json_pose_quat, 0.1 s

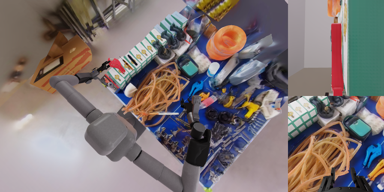R 483 -226 406, 56 43 -71, 61 -79 0, 34. L 366 502 157, 98 -18 -4, -4 -3 -100, 42. Camera 231 -52 1217, 10 9 -99, 65 -76 0
{"right": {"position": [0.483, -0.226, 0.406], "rotation": [0.125, -0.874, -0.299, -0.361], "gripper": 0.034}, "left": {"position": [0.366, 0.502, 0.157], "rotation": [0.433, -0.470, 0.546, -0.542], "gripper": 0.042}}

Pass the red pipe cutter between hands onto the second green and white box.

{"right": {"gripper": 0.035}, "left": {"position": [0.329, 0.517, 0.159], "rotation": [0.431, -0.470, 0.546, -0.543]}}
